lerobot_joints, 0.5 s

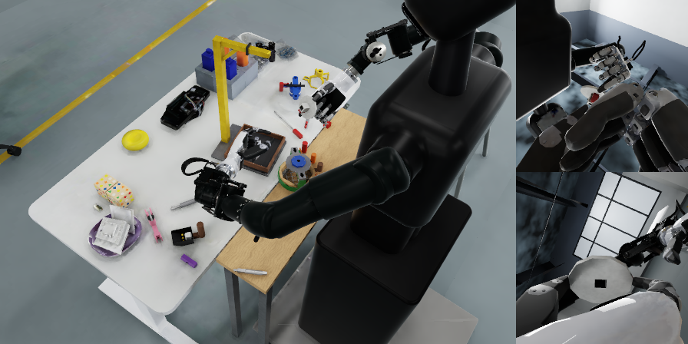R joints 56 -42 22 113 22 -17 -25, 308 15 330, 5 96 28, 40 24 -89, 63, tips -14 104 193, -14 190 200, -26 128 150, -48 134 143, -69 139 137. L joints -45 28 -23 -46 58 -48 -44, 365 102 246, -46 -80 39, 81 -55 -18, 28, tips 57 131 192, 60 182 201, 60 135 146, 80 139 136, 101 145 128. Camera -145 775 1143, 40 -48 -78, -77 -64 0
{"right_j1.pos": 56.0, "right_j2.pos": -41.7, "right_j3.pos": 22.5, "right_j4.pos": 113.1, "right_j5.pos": 22.3, "right_j6.pos": -17.3, "right_j7.pos": -25.4, "right_grip.pos": 66, "right_thumb_x.pos": -14.3, "right_thumb_y.pos": 103.9, "right_thumb_z.pos": 193.0, "right_index_x.pos": -13.7, "right_index_y.pos": 189.8, "right_index_z.pos": 199.7, "right_middle_x.pos": -26.3, "right_middle_y.pos": 127.5, "right_middle_z.pos": 149.7, "right_ring_x.pos": -47.7, "right_ring_y.pos": 133.9, "right_ring_z.pos": 143.5, "right_little_x.pos": -68.8, "right_little_y.pos": 139.3, "right_little_z.pos": 137.3, "left_j1.pos": -45.0, "left_j2.pos": 28.2, "left_j3.pos": -23.4, "left_j4.pos": -46.3, "left_j5.pos": 57.8, "left_j6.pos": -48.2, "left_j7.pos": -43.8, "left_grip.pos": 29, "left_thumb_x.pos": 57.4, "left_thumb_y.pos": 131.1, "left_thumb_z.pos": 191.8, "left_index_x.pos": 60.1, "left_index_y.pos": 181.5, "left_index_z.pos": 201.1, "left_middle_x.pos": 59.8, "left_middle_y.pos": 135.4, "left_middle_z.pos": 146.1, "left_ring_x.pos": 79.7, "left_ring_y.pos": 139.3, "left_ring_z.pos": 136.2, "left_little_x.pos": 100.6, "left_little_y.pos": 144.6, "left_little_z.pos": 128.3}

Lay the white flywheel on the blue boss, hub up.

{"right_j1.pos": 56.0, "right_j2.pos": -41.7, "right_j3.pos": 22.5, "right_j4.pos": 113.1, "right_j5.pos": 22.3, "right_j6.pos": -17.3, "right_j7.pos": -25.4, "right_grip.pos": 20, "right_thumb_x.pos": -14.3, "right_thumb_y.pos": 103.7, "right_thumb_z.pos": 193.0, "right_index_x.pos": -13.7, "right_index_y.pos": 189.8, "right_index_z.pos": 199.8, "right_middle_x.pos": -26.3, "right_middle_y.pos": 127.5, "right_middle_z.pos": 149.7, "right_ring_x.pos": -47.7, "right_ring_y.pos": 133.9, "right_ring_z.pos": 143.5, "right_little_x.pos": -68.8, "right_little_y.pos": 139.3, "right_little_z.pos": 137.3, "left_j1.pos": -27.1, "left_j2.pos": 32.0, "left_j3.pos": -45.1, "left_j4.pos": -70.0, "left_j5.pos": 65.6, "left_j6.pos": -33.9, "left_j7.pos": -43.0, "left_grip.pos": 34, "left_thumb_x.pos": 57.4, "left_thumb_y.pos": 131.8, "left_thumb_z.pos": 191.6, "left_index_x.pos": 60.1, "left_index_y.pos": 180.9, "left_index_z.pos": 201.0, "left_middle_x.pos": 59.8, "left_middle_y.pos": 135.4, "left_middle_z.pos": 146.1, "left_ring_x.pos": 79.7, "left_ring_y.pos": 139.3, "left_ring_z.pos": 136.2, "left_little_x.pos": 100.6, "left_little_y.pos": 144.6, "left_little_z.pos": 128.3}
